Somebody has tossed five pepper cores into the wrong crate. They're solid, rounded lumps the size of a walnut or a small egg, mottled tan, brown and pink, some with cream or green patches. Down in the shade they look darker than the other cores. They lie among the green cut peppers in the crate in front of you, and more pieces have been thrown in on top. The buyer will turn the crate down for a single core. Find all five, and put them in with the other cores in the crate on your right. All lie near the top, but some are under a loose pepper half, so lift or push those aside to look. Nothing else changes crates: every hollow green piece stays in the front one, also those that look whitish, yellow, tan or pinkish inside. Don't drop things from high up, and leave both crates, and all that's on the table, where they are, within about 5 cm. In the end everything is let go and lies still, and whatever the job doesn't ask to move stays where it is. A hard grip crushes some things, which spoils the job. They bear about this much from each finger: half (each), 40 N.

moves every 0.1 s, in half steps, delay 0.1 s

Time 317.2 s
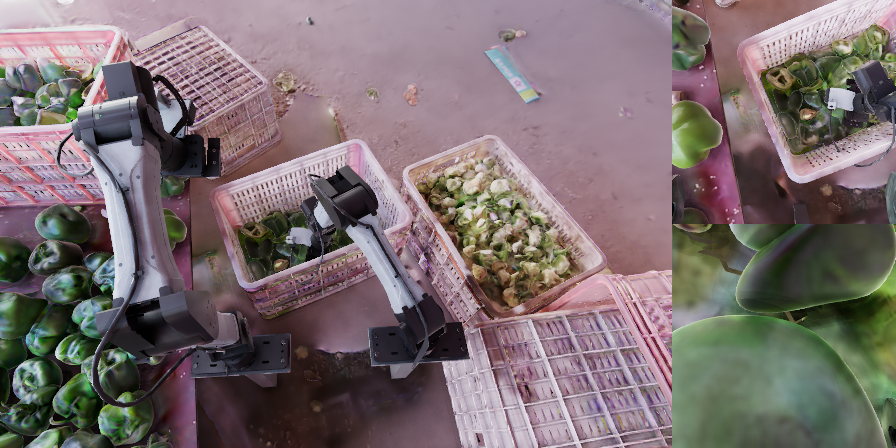C559 R480780384475597505511497599093 L432638362498588547600501503098

R501504494
R501504494
R503504496
R503504496
R503504496
R503504496
R503504496
R503504496
R501504496
R501504496
R503502496
R503502496
R505494497
R507486497
R513462494
R517438495
R508410499500498500500
R497396504500494500500
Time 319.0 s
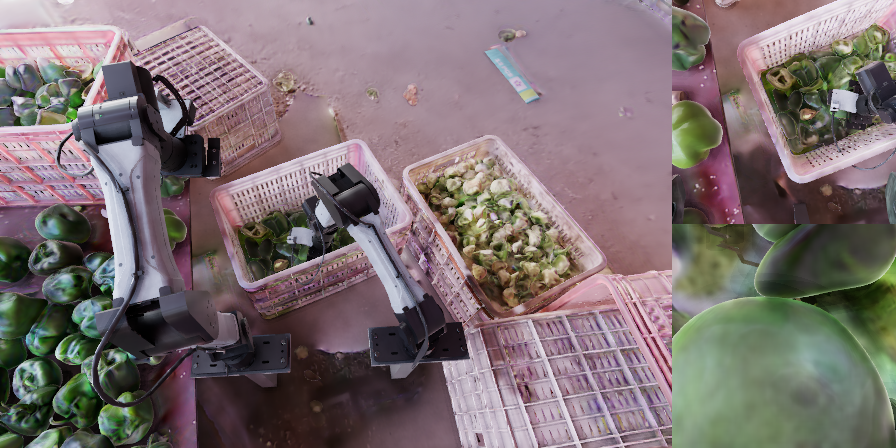C559 R481773384475597506512497599093 L432638362498588547600501503098

R458410487496478499495
R425430465492464497495
R400470453491454494490
R385496446491448494490
